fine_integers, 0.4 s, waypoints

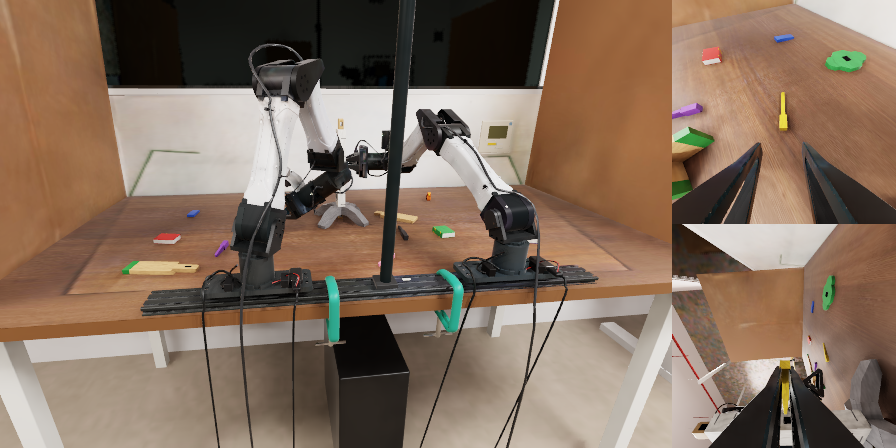R 543 28 155, -1 100 0, -5 0 -100, 9. L 349 207 54, 41 70 -58, 86 -51 0, 42. Camera -597 174 378, 93 -11 -36, -12 -99 0
54277,2816,15492,-15676,360,448,919,34851,20748,5393,-21278,-12153,-10922,4194

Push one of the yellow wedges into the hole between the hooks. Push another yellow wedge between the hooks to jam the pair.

54275,2817,15497,-15675,353,440,0,35229,21522,4223,-20742,-12031,-11160,4126
